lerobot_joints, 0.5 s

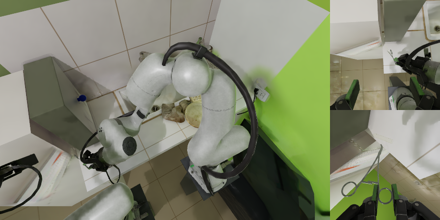R joints -8 31 66 -133 -140 163 -124, 254 286 139, 30 66 -69, -71 -33 -63, 27. L joints 8 -84 15 -150 8 96 17, 203 360 487, 50 0 -86, 0 -100 0, 91. Camera -81 39 961, 45 -25 -86, -48 -88 0
{"right_j1.pos": -8.5, "right_j2.pos": 30.6, "right_j3.pos": 66.3, "right_j4.pos": -133.4, "right_j5.pos": -139.6, "right_j6.pos": 162.5, "right_j7.pos": -124.3, "right_grip.pos": 30, "left_j1.pos": 8.1, "left_j2.pos": -84.0, "left_j3.pos": 14.8, "left_j4.pos": -149.5, "left_j5.pos": 8.2, "left_j6.pos": 95.7, "left_j7.pos": 16.8, "left_grip.pos": 100}

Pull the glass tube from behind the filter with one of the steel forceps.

{"right_j1.pos": -9.4, "right_j2.pos": 29.0, "right_j3.pos": 67.1, "right_j4.pos": -134.2, "right_j5.pos": -139.0, "right_j6.pos": 163.3, "right_j7.pos": -123.2, "right_grip.pos": 0, "left_j1.pos": 8.1, "left_j2.pos": -84.0, "left_j3.pos": 14.8, "left_j4.pos": -149.5, "left_j5.pos": 8.2, "left_j6.pos": 95.7, "left_j7.pos": 16.8, "left_grip.pos": 100}
